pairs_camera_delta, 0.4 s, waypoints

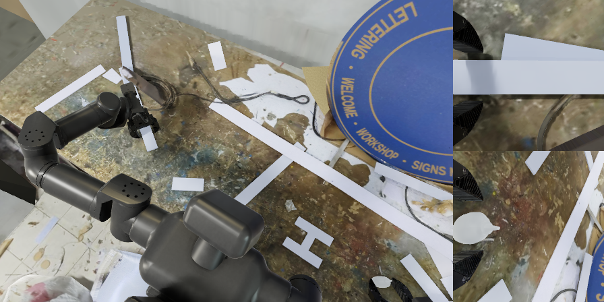R 511 433 1007, -4 -40 91, 100 -5 2, 66. L -336 -79 1284, -6 32 95, 92 -35 17, 64. Camera 1133, 0 -44 -90

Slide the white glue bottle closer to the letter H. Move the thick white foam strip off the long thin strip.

R: rotation rx=+0.1 ry=+0.3 rz=+0.2 grip=-41 | L: position x=+0 y=+0 z=-1 rotation rx=-0.1 ry=+0.0 rz=-0.2 grip=-40
